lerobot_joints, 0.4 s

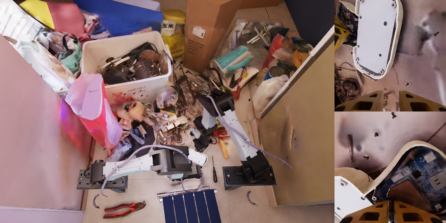R joints 27 166 65 6 -12 -2, 220 -156 55, -18 16 -97, 45 -86 -22, 3. L joints -85 163 68 28 -25 26, 110 -77 101, 46 -31 -83, -83 19 -53, 12. Camera -145 20 1258, 46 1 -89, -2 -100 -2
{"right_j1.pos": 26.9, "right_j2.pos": 166.2, "right_j3.pos": 64.8, "right_j4.pos": 6.3, "right_j5.pos": -12.5, "right_j6.pos": -2.1, "right_grip.pos": 3, "left_j1.pos": -84.6, "left_j2.pos": 163.1, "left_j3.pos": 67.6, "left_j4.pos": 27.6, "left_j5.pos": -24.8, "left_j6.pos": 26.5, "left_grip.pos": 13}

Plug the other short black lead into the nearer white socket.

{"right_j1.pos": 25.5, "right_j2.pos": 166.5, "right_j3.pos": 62.8, "right_j4.pos": 9.4, "right_j5.pos": -14.8, "right_j6.pos": -1.5, "right_grip.pos": 0, "left_j1.pos": -84.6, "left_j2.pos": 163.1, "left_j3.pos": 67.6, "left_j4.pos": 27.6, "left_j5.pos": -24.8, "left_j6.pos": 26.5, "left_grip.pos": 13}
